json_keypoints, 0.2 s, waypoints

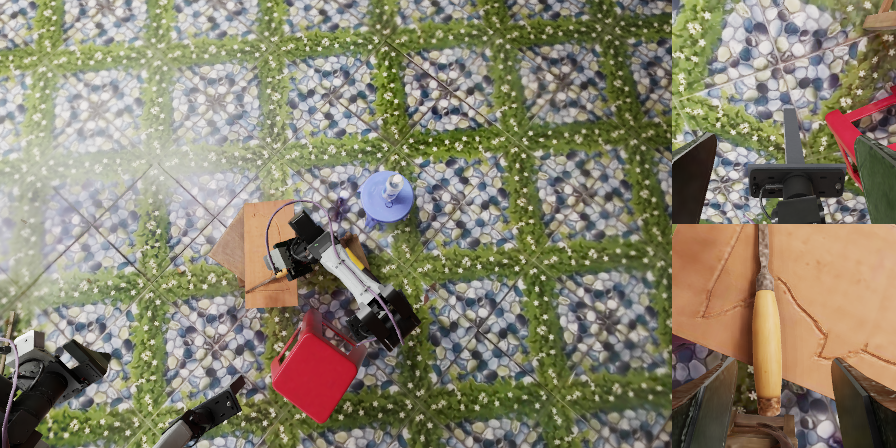R 283 -139 461, 6 78 -62, 100 -6 2, 60. L 273 350 686, 46 -1 -89, 1 -100 2, 87. Camera 165 -240 1483, 15 -8 -99, -49 -87 0
{"right": {"points": [275.6, -232.9, 535.9, 242.6, -137.1, 460.2, 322.6, -141.6, 462.0]}, "left": {"points": [218.1, 351.4, 792.3, 273.3, 296.3, 686.6, 272.7, 403.3, 684.6]}}

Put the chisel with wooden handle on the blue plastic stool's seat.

{"right": {"points": [275.8, -227.0, 531.0, 234.4, -132.0, 458.3, 315.0, -131.6, 457.5]}, "left": {"points": [218.0, 351.4, 792.3, 273.2, 296.2, 686.6, 272.6, 403.2, 684.7]}}
